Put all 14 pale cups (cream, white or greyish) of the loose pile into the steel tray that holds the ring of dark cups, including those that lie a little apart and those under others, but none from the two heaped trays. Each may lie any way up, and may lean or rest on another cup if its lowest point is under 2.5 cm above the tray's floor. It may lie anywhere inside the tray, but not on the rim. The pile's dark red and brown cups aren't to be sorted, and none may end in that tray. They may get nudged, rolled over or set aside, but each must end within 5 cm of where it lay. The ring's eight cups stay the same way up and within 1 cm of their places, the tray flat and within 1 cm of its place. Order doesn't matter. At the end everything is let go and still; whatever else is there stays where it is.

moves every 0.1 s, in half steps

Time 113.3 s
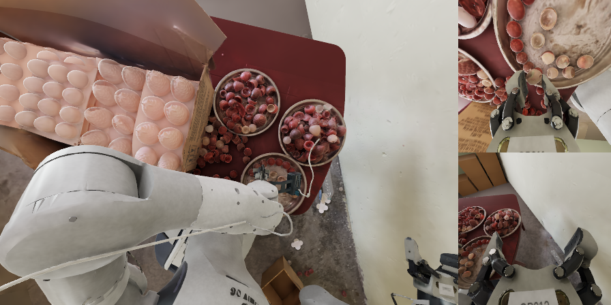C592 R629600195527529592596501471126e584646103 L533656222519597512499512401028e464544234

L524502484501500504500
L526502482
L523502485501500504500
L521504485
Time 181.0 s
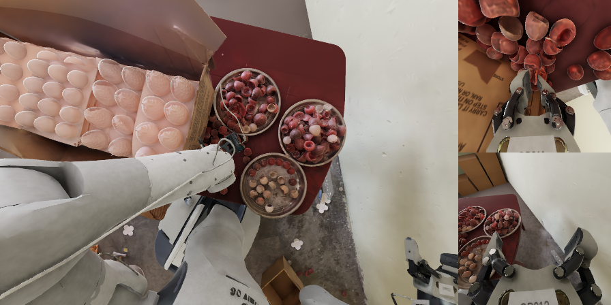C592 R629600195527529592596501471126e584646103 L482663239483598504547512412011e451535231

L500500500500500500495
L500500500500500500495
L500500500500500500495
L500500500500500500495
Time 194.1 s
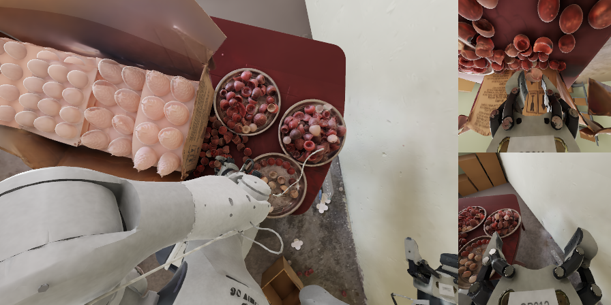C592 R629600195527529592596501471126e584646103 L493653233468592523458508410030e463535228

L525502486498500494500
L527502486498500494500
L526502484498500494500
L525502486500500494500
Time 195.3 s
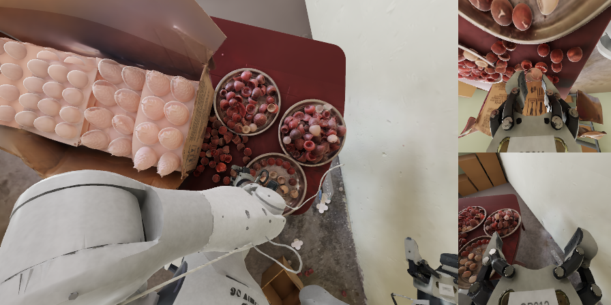C592 R629600195527529592596501471126e584646103 L508653225479596521459511409030e468537227

L525502486498500494500
L527504486498500494500
L526504484498500494500
L524502484498500494500
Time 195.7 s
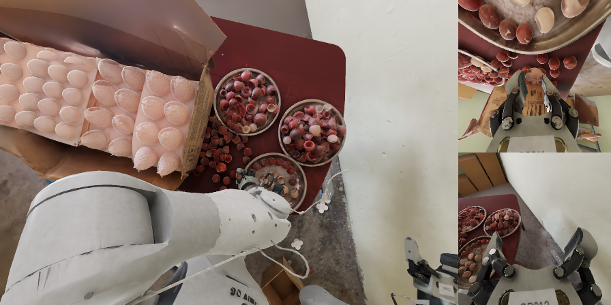C592 R629600195527529592596501471126e584646103 L513653222483597520460511409030e470538227

L525502486498500494500
L527502486498500494500
L526504484498500494500
L524504484498500494500
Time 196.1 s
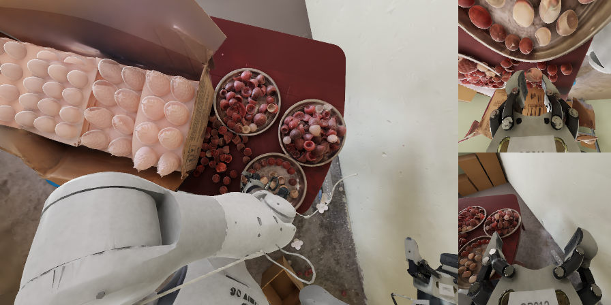C592 R629600195527529592596501471126e584646103 L518654220486597519460512409030e472538226

L523504485498500494500
L524502484500500494500
L526502484500500494500
L524504484498500494500
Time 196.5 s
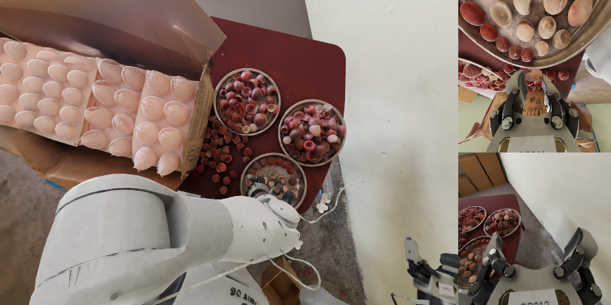C592 R629600195527529592596501471126e584646103 L522654217490598518460513409030e474539226

L525504486498500494500
L526504484498500494500
L528504483498500494500
L524504484498500494500
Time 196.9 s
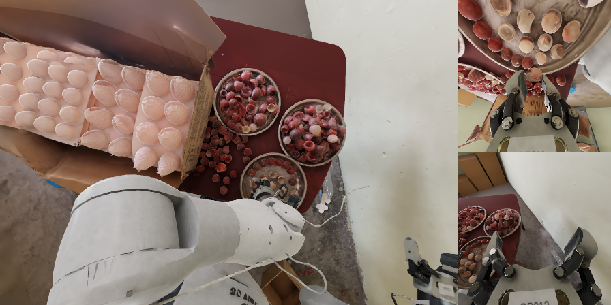C592 R629600195527529592596501471126e584646103 L527654214494598517461513409030e476540225

L523504487498500494500
L524506484498500494500
L526506484498498494500
L524504484498500494500
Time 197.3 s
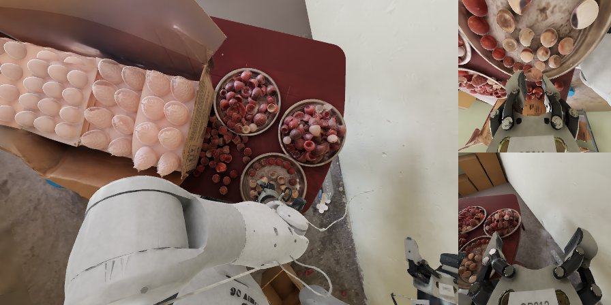C592 R629600195527529592596501471126e584646103 L532655211498599516462514409030e478542225

L525504486498500494500
L524506484498500494500
L526506484498500494500
L524506484498500494500
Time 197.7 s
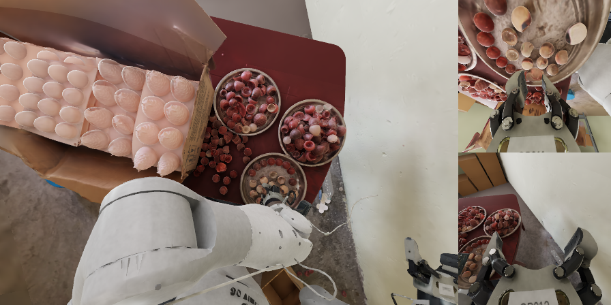C592 R629600195527529592596501471126e584646103 L538656208503599515463515408030e481543224

L524508484498500494500
L524508484498500494500
L526508484500500494500
L523508487500498494500
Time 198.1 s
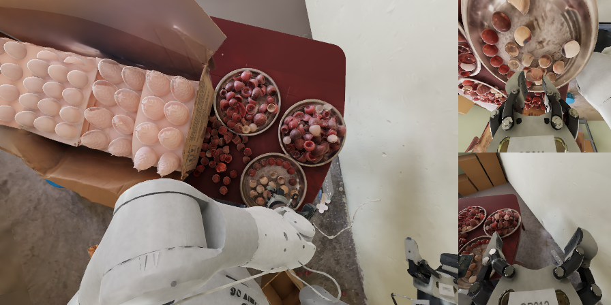C592 R629600195527529592596501471126e584646103 L542657206506599514463515408030e483545223

L523512485498500494500
L523514487498500494500
L525514486498500494500
L521514487
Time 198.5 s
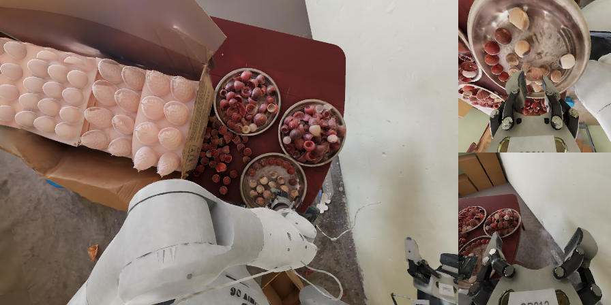C592 R629600195527529592596501471126e584646103 L547659203510599513464516408030e486548223

L517518488
L515524489
L514526492
L511526495
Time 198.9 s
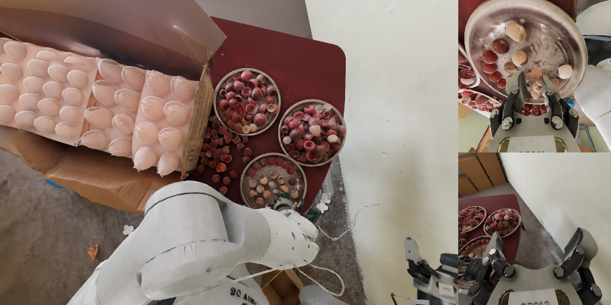C592 R629600195527529592596501471126e584646103 L550663201511599512464516408030e489551221

L508524498
L504524499e514506490
L500518500e510500491
L499508502502500499514
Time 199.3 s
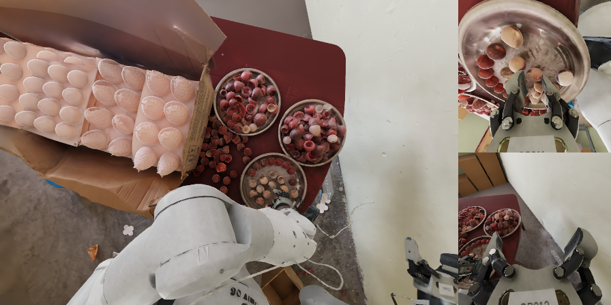C592 R629600195527529592596501471126e584646103 L551667200511599512464516408030e491553220

L501502502501500498507
hold
hold
L499502504
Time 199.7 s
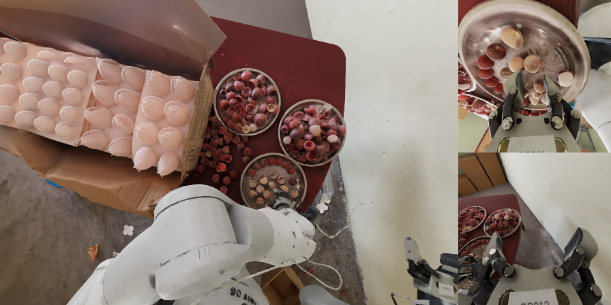C592 R629600195527529592596501471126e584646103 L551667200512599513465516408037e491553220

hold
hold
L499488498
L498476499
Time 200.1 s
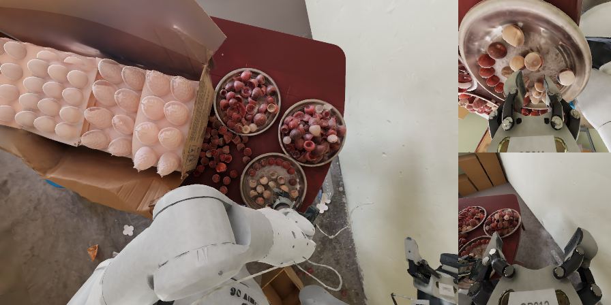C592 R629600195527529592596501471126e584646103 L551666201512598513465517408037e491552220

L499468496
L499468496
L498470494
L499472496
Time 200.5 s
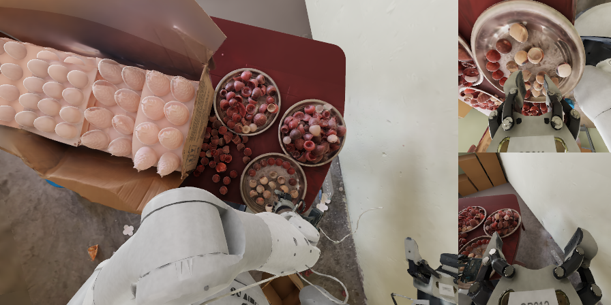C592 R629600195527529592596501471126e584646103 L550660201512598513465517408037e489548220

L501484496
L501494496
L499500496
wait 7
L488500514502496501500e494496502
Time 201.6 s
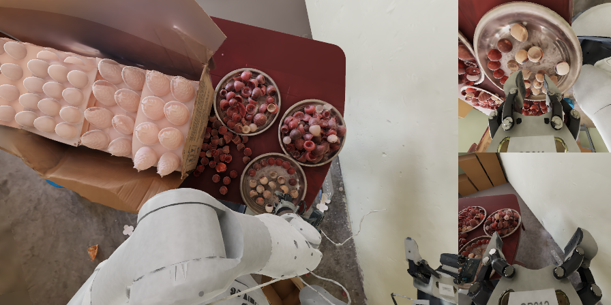C592 R629600195527529592596501471126e584646103 L550659200512598513465517408037e488547220

L454504556507486502500e474482512
L407508607516472504500e448466522
L359508641522462504500e425454527
L319502642525454505500e408448526
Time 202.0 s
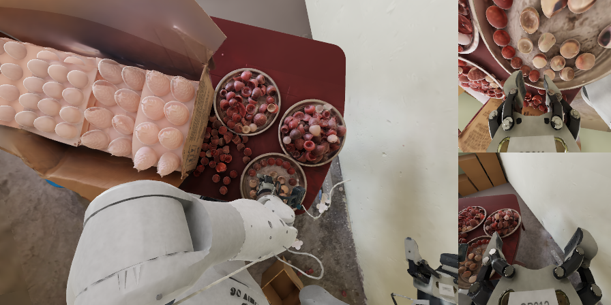C592 R629600195527529592596501471126e584646103 L535660217508597524480525405037e479541224

L293496625523450506500e396448523
L293490588518454505500e394456515
L311490551512458505500e402464509
L350492522507466504500e422476505
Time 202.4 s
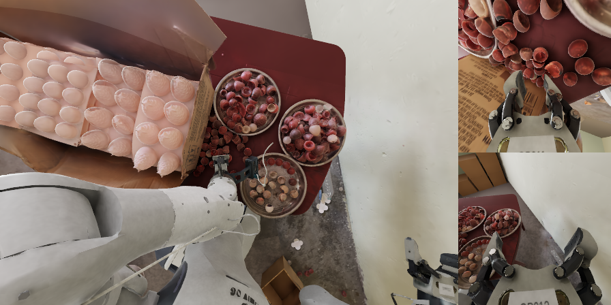C592 R629600195527529592596501471126e584646103 L496658237496593537511537408037e459532227

L406494507505480503500e451488502
L461498501502492501500e479496500
L490500501
hold
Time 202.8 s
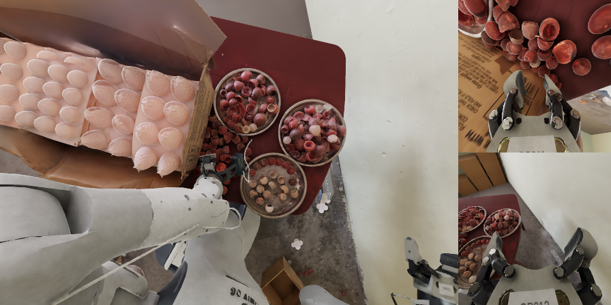C592 R629600195527529592596501471126e584646103 L484658237491592538519539410037e453531228

hold
hold
L497510505500500500493
L497520509500500500493
L497522511500500500495
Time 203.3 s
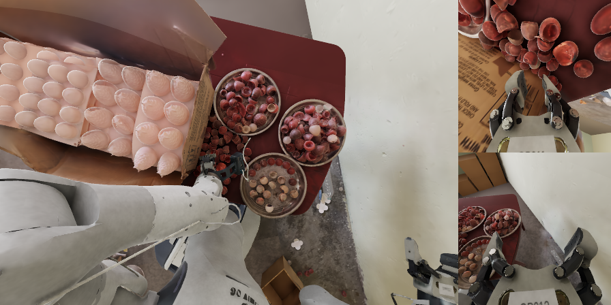C592 R629600195527529592596501471126e584646103 L484659238491592538519539410031e453532228

L497520511
L498518509
L498518509
L498514507
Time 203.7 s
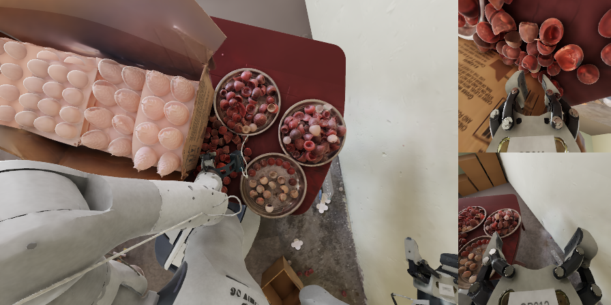C592 R629600195527529592596501471126e584646103 L483663239491592538519539410030e455535230

L498512507
L500512506e516504499
L500512508e516502497
L498510507
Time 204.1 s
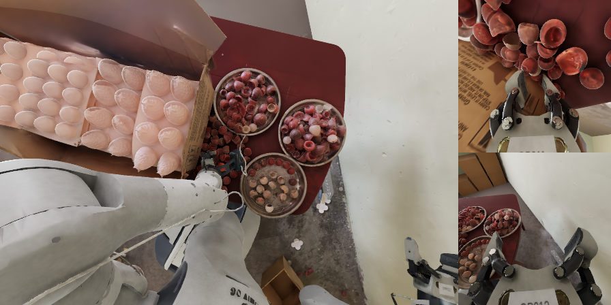C592 R629600195527529592596501471126e584646103 L483665241492592538519539410030e457536231

L497510505
L497510505
L499510504
L499512502
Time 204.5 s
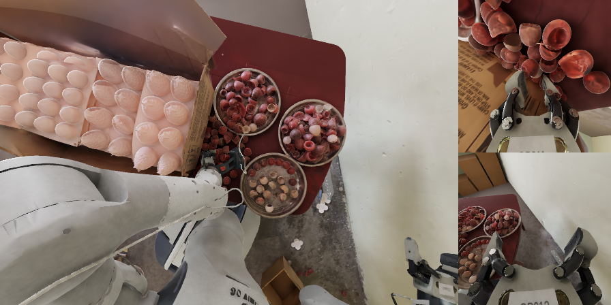C592 R629600195527529592596501471126e584646103 L483667242491592539519540410030e458537231

L498512501
L498512501
L499512502
L500510506
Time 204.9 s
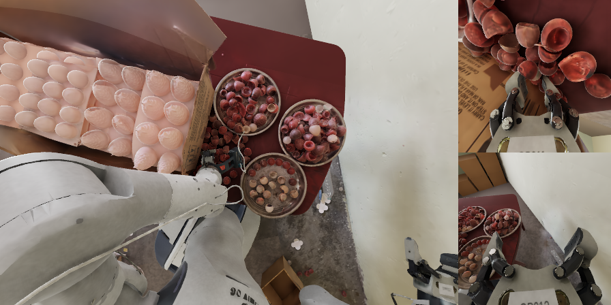C592 R629600195527529592596501471126e584646103 L483669242491592538519539410030e458539232

L499510504e514504498
L499506504e513500496
L499504502
L499502502
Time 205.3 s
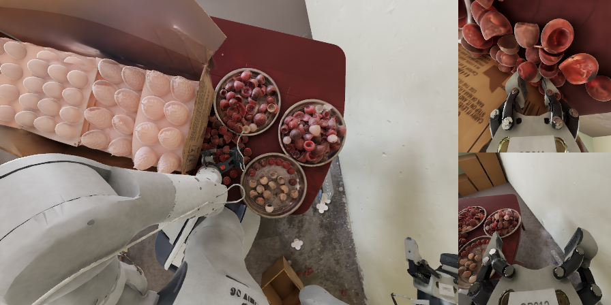C592 R629600195527529592596501471126e584646103 L483670242492592538519539410030e460539232

L499502502
L499502502
L499502502
L499502502
L499502502
L499502502
L499502502
L499502502
L499502502
L499502502
L499502502
L499502502501500502494
L499502502501500502494
L499504502498500501488
L500504500498500501488
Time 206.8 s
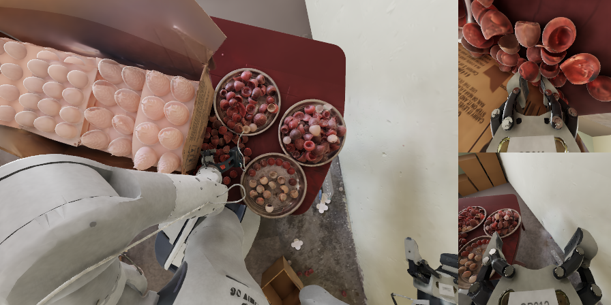C592 R629600195527529592596501471126e584646103 L483670242491592538519540410025e460539232

L500504500500500500488
L500502500500500500494
L500502500498500501494
L501490498498500501494
